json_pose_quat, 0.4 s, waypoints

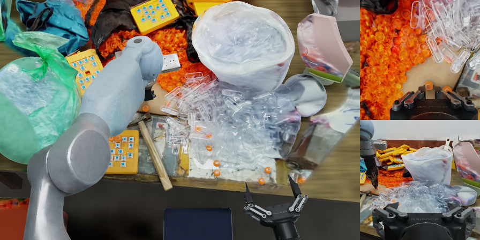R 420 -205 143, 95 17 -28, 18 -98 2, 104. L 706 102 23, 18 4 -98, -95 -24 -19, 16. Camera 127 6 1205, 39 0 -92, -1 -100 0
{"right": {"position": [0.420, -0.205, 0.143], "rotation": [0.047, -0.796, -0.076, -0.599], "gripper": 0.104}, "left": {"position": [0.706, 0.102, 0.023], "rotation": [0.074, -0.784, 0.614, -0.058], "gripper": 0.016}}

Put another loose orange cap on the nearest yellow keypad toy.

{"left": {"position": [0.690, 0.109, 0.049], "rotation": [0.075, -0.774, 0.626, -0.059], "gripper": 0.012}}
